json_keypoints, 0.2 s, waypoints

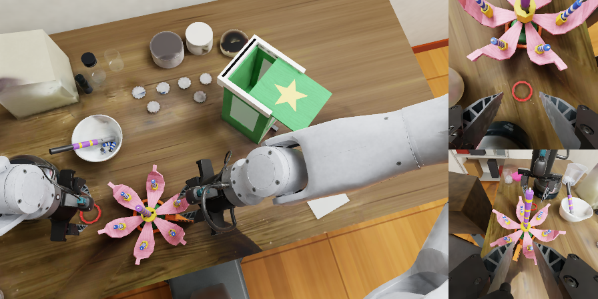R 248 -6 133, 7 68 -73, 100 -7 4, 29. L 310 212 51, -5 -17 -98, -96 29 0, 63. Camera 142 -34 870, 26 -11 -96, -27 -96 4
{"right": {"points": [239.4, -87.4, 221.1, 223.7, -4.6, 132.3, 272.3, -7.8, 134.0]}, "left": {"points": [315.8, 232.0, 169.0, 269.8, 223.7, 50.8, 349.7, 199.9, 50.8]}}

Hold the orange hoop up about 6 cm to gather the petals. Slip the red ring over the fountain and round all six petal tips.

{"right": {"points": [213.7, -116.7, 194.4, 208.0, -27.2, 110.9, 256.7, -37.0, 111.8]}, "left": {"points": [315.8, 232.0, 169.0, 269.5, 223.8, 50.8, 350.0, 199.8, 50.8]}}
